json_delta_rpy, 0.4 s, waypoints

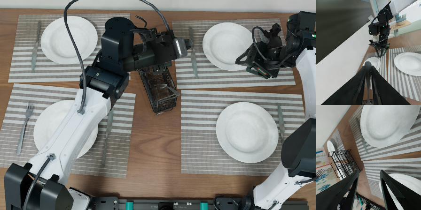R 428 -235 178, 29 46 -84, -26 -81 -53, 45. L 386 -26 345, 40 -89 -20, -85 -29 -43, 13. Camera 28 50 907, 34 -2 -94, 1 -100 2

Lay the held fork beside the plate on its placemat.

{"right": {"position": {"x": -78.2, "y": 92.5, "z": 76.9}, "rotation": {"roll": 18.7, "pitch": 10.4, "yaw": -2.0}, "grip": 0.51}, "left": {"position": {"x": -100.6, "y": 9.9, "z": -3.7}, "rotation": {"roll": -11.0, "pitch": -20.6, "yaw": -4.7}, "grip": 0.00}}
